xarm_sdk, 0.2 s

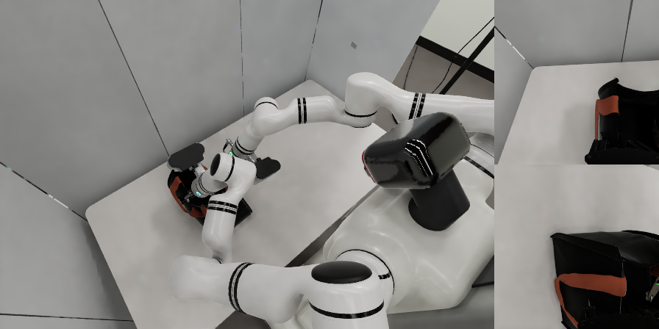R 421 157 136, 19 39 -90, -8 92 38, 37. L 447 260 144, 48 23 -85, 10 -97 -21, 20. Camera 55 323 866, 43 -33 -84, -62 -79 -1
right.set_servo_cartesian([420.9, 156.9, 136.1, 157.2, 11.6, 179.8])
right.set_gripper_position(514)
left.set_servo_cartesian([446.8, 259.8, 144.3, -166.1, -29.2, -0.9])
left.set_gripper_position(274)

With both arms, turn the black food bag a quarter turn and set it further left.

right.set_servo_cartesian([416.9, 160.1, 135.9, 156.6, 10.9, 179.7])
right.set_gripper_position(0)
left.set_servo_cartesian([445.4, 260.9, 142.4, -165.9, -28.8, -0.9])
left.set_gripper_position(0)
